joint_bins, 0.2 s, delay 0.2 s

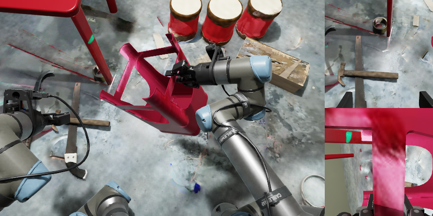R joints -67 -90 -106 -30 132 57, 525 -38 424, 24 81 -54, -16 -52 -84, 36. L joints -47 -53 -110 -86 72 41, 374 356 431, 48 -1 -87, -2 -100 0, 88. Camera 150 -4 1080, 36 0 -93, 0 -100 0

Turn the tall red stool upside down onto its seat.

143 133 118 150 94 156 1 128 128 128 128 128 128 255
